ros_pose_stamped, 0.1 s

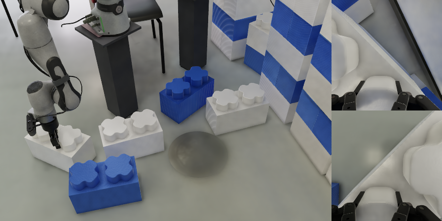R 56 -774 169, 0 0 -100, -90 44 0, 55. L 403 620 322, -3 6 -100, 85 53 0, 55. Camera 1220 -1088 1367, -54 48 -69, 69 72 -5
right_pose: {position: {x: 0.0556, y: -0.7741, z: 0.1688}, orientation: {x: 0.530, y: -0.848, z: 0.001, w: 0.003}}
right_gripper: {position: 0.0548}
left_pose: {position: {x: 0.4033, y: 0.6197, z: 0.3219}, orientation: {x: -0.483, y: -0.875, z: -0.019, w: 0.030}}
left_gripper: {position: 0.0548}

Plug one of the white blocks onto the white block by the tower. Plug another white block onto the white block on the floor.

right_pose: {position: {x: 0.0571, y: -0.7748, z: 0.1705}, orientation: {x: 0.530, y: -0.848, z: 0.001, w: 0.000}}
right_gripper: {position: 0.0157}
left_pose: {position: {x: 0.4036, y: 0.6203, z: 0.3240}, orientation: {x: -0.482, y: -0.876, z: -0.020, w: 0.030}}
left_gripper: {position: 0.0149}
